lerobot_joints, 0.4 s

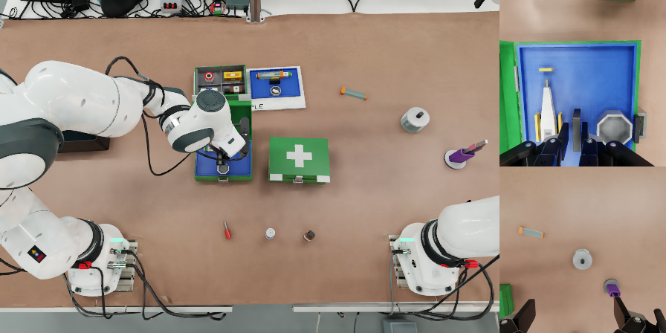R joints -2 1 -4 -90 -1 85 -2, 532 -585 465, -9 -1 -100, -6 -100 2, 89. L joints -40 16 -13 -137 9 152 30, 300 128 64, 0 0 -100, -100 0 0, 19. Camera -99 25 1034, 35 1 -94, 0 -100 -1
{"right_j1.pos": -2.1, "right_j2.pos": 0.5, "right_j3.pos": -4.4, "right_j4.pos": -89.6, "right_j5.pos": -0.6, "right_j6.pos": 85.3, "right_j7.pos": -2.3, "right_grip.pos": 99, "left_j1.pos": -40.0, "left_j2.pos": 15.6, "left_j3.pos": -12.7, "left_j4.pos": -137.0, "left_j5.pos": 9.0, "left_j6.pos": 151.7, "left_j7.pos": 29.8, "left_grip.pos": 21}

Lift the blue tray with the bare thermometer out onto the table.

{"right_j1.pos": -2.1, "right_j2.pos": 0.5, "right_j3.pos": -4.4, "right_j4.pos": -89.6, "right_j5.pos": -0.6, "right_j6.pos": 85.3, "right_j7.pos": -2.3, "right_grip.pos": 100, "left_j1.pos": -39.9, "left_j2.pos": 15.0, "left_j3.pos": -12.8, "left_j4.pos": -137.3, "left_j5.pos": 8.7, "left_j6.pos": 151.3, "left_j7.pos": 30.1, "left_grip.pos": 0}
